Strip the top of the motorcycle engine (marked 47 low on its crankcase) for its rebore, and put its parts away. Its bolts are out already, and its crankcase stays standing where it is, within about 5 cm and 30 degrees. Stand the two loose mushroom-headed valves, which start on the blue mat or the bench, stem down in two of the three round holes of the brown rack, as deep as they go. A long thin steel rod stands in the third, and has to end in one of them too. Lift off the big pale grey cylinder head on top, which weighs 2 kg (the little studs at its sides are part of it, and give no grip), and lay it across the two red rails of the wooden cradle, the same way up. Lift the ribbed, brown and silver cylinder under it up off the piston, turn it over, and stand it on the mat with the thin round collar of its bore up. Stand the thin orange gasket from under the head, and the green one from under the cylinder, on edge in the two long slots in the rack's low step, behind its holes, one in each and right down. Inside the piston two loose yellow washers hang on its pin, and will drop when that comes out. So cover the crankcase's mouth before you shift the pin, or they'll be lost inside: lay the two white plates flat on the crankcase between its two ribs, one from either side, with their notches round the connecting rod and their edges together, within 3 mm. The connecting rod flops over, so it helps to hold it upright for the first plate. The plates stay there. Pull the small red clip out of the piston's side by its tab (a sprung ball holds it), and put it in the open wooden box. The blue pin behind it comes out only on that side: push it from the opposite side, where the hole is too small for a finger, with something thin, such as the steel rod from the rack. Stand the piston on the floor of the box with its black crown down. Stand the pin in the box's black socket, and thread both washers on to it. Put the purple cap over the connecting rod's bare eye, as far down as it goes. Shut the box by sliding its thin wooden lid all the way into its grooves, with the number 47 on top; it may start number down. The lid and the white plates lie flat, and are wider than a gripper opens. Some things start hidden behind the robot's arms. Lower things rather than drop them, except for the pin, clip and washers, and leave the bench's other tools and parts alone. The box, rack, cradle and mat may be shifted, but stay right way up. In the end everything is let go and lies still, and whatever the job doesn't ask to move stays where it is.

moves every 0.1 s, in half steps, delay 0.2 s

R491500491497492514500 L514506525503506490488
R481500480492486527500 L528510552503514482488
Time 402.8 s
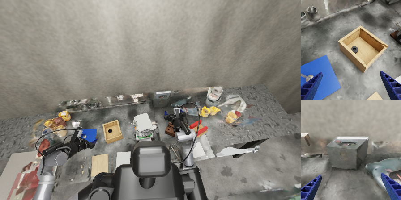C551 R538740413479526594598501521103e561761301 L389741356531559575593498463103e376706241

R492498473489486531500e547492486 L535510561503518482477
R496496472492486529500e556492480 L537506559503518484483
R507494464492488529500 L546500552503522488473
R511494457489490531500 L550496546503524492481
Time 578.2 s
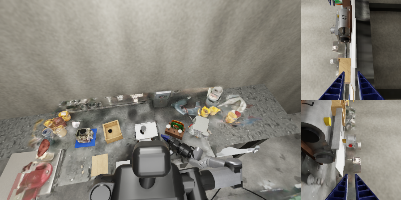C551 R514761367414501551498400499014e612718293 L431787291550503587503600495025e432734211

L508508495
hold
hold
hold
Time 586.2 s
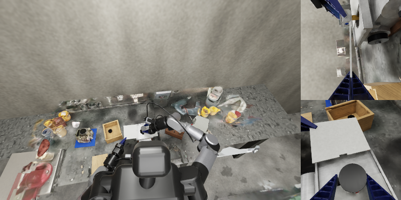C551 R479762380419558507509500600047e584719332 L449760363543513590491599490003e391739240

hold
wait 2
L500508500
L502516500
L504520500
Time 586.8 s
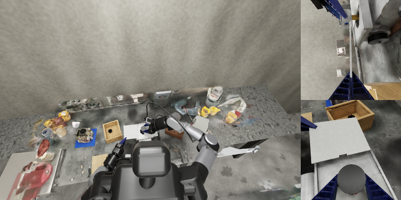C551 R478762380418557507509500600045e584719332 L449760363543513590491599490003e391740239

L506520498
L504514502
L502508504
L504502506
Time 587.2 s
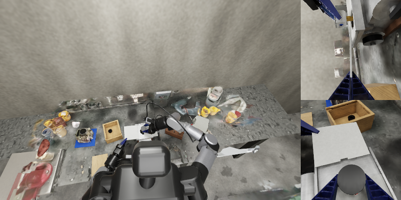C551 R478762380418557507509500600045e584719332 L450764363543513590491599490003e394742239

L504504506
L504510502506500496498e545528484
L502516500510500495498e587546467
L496518500509498493498
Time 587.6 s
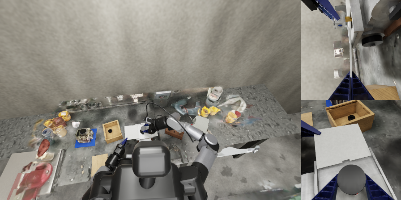C551 R478762380418557507509500600045e584719332 L451765364543512589491599492003e397744239

L496520500508498497498
L506514500506498496498
L514508503e534514499
L520506504
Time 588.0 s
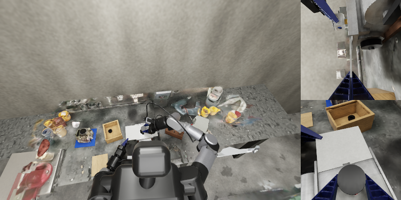C551 R478762380418557507509500600045e584719332 L452767364544504590494600499003e412752234

L524504502
L522504502500500498498
L522504502
L514504501
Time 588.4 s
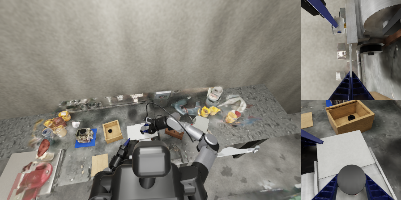C551 R478762380418557507509500600045e584719332 L456768365543502590496600499003e417754235

L512504501
L512504501
L514504501
L508504501
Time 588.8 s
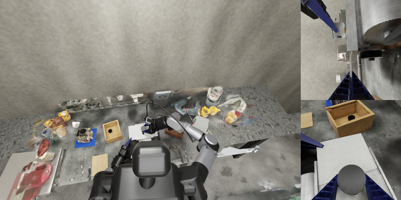C551 R478762380418557507509500600045e584719332 L458768365543502590496600500003e418755235

L508502501500500498498
L508504501
L512504501
L512502501e494502506
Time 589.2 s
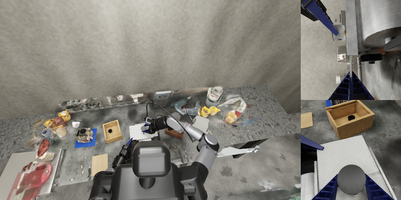C551 R478762380418557507509500600045e584719332 L460768365543501590497600500003e419756236

L508502501e492500503
L504502500
hold
hold
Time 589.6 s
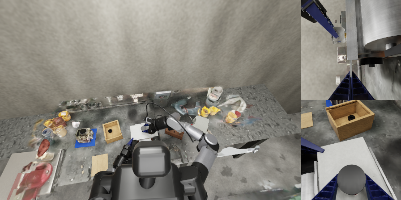C551 R478762380418557507509500600045e584719332 L462768366543501590497600500003e419756236

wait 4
R502500498500500500513 L500504500498502500514
R504498498500500500513 L498504500498502500513
R526478498 L490502479500500500510
R546460498500498502495 L479500458
